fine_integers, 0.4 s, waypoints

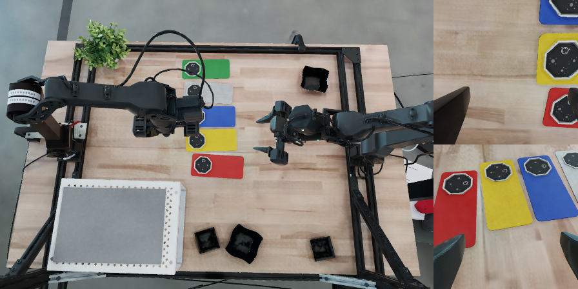R 36 -132 91, 9 78 -62, 99 -11 0, 79. L 34 131 102, 0 0 -100, 4 -100 0, 79. Camera -216 -15 938, 25 1 -97, 2 -100 -1
3628,-13226,9086,-17877,-15940,-8666,7883,3420,13061,10185,31360,635,-22,7917

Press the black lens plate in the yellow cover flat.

done
